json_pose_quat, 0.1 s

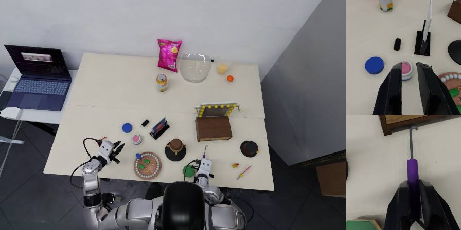R 229 -115 41, 79 -13 -60, -16 -99 0, 12. L 257 284 173, 77 -48 -42, -52 -85 0, 16. Camera 56 42 1001, 40 2 -92, 7 -100 1
{"right": {"position": [0.229, -0.115, 0.041], "rotation": [0.035, 0.891, -0.072, 0.446], "gripper": 0.012}, "left": {"position": [0.257, 0.284, 0.173], "rotation": [0.147, 0.811, -0.228, 0.518], "gripper": 0.016}}

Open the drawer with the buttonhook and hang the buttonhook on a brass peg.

{"right": {"position": [0.232, -0.124, 0.043], "rotation": [0.025, 0.893, -0.050, 0.447], "gripper": 0.000}, "left": {"position": [0.257, 0.283, 0.173], "rotation": [0.148, 0.811, -0.227, 0.518], "gripper": 0.017}}
